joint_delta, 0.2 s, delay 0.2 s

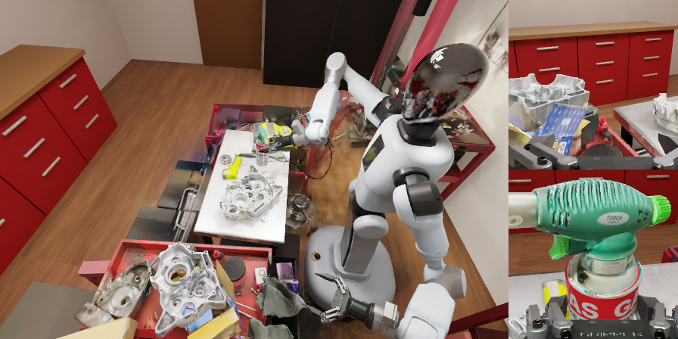R joints -144 -39 84 130 111 18 73, 529 -207 201, 85 -12 -51, -13 -99 0, 66. L joints 102 -72 -106 -117 -25 31 79, 299 462 257, 89 -36 -27, -37 -93 -1, 102. Camera 435 730 1100, 9 -65 -75, -99 -14 0

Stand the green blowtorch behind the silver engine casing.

R510500505468507456424459
